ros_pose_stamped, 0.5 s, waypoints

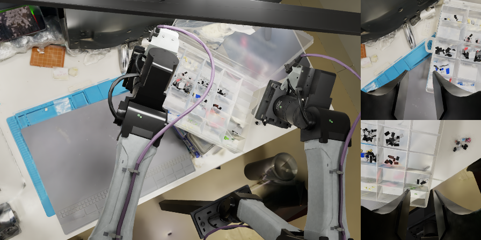R 229 -356 215, 40 -25 -88, -59 -80 -4, 36. L 426 -93 225, 66 -43 -62, -57 -82 -4, 36. Camera 209 135 936, 10 -35 -93, -39 -88 28
right_pose: {position: {x: 0.2286, y: -0.3564, z: 0.2147}, orientation: {x: 0.920, y: -0.307, z: 0.236, w: 0.059}}
right_gripper: {position: 0.0357}
left_pose: {position: {x: 0.4259, y: -0.0929, z: 0.2248}, orientation: {x: 0.856, y: -0.277, z: 0.422, w: 0.113}}
left_gripper: {position: 0.0360}

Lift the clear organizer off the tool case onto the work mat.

right_pose: {position: {x: 0.2244, y: -0.3804, z: 0.1837}, orientation: {x: 0.891, y: -0.369, z: 0.252, w: 0.081}}
right_gripper: {position: 0.0310}
left_pose: {position: {x: 0.4688, y: -0.1665, z: 0.2043}, orientation: {x: 0.824, y: -0.343, z: 0.423, w: 0.154}}
left_gripper: {position: 0.0313}
